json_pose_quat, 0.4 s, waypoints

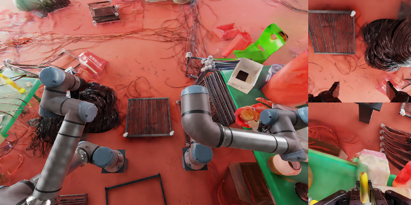R 88 -675 522, -1 0 -100, 94 33 -1, 17. L 368 364 717, 49 0 -87, -1 100 -1, 88. Camera -126 -25 1355, 50 1 -86, -3 -100 -3
{"right": {"position": [0.088, -0.675, 0.522], "rotation": [0.002, -0.578, -0.816, 0.003], "gripper": 0.017}, "left": {"position": [0.368, 0.364, 0.717], "rotation": [0.253, -0.006, 0.968, -0.004], "gripper": 0.088}}

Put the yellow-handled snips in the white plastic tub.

{"right": {"position": [0.096, -0.643, 0.528], "gripper": 0.000}}
